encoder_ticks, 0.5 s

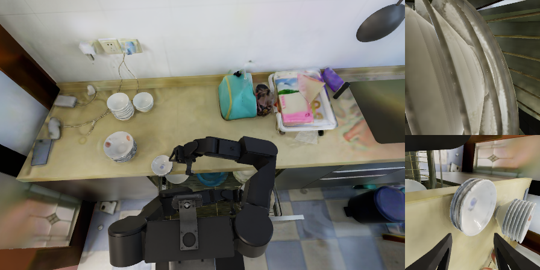R joints -68 21 67 -114 27 62 -19, 339 75 96, -6 74 -67, -6 67 74, 48. L joints 27 10 -92 55 -68 -8 12, 202 -293 -262, -5 -84 -53, 5 53 -85, 72. Camera -11 -49 1021, 46 -2 -89, -7 -100 -1
1271,2292,2805,755,2360,2757,1829,48,2356,2167,996,2673,1270,1954,2189,72

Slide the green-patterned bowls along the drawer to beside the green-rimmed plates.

1271,2292,2805,755,2360,2757,1829,48,2348,2176,995,2668,1271,1959,2193,71
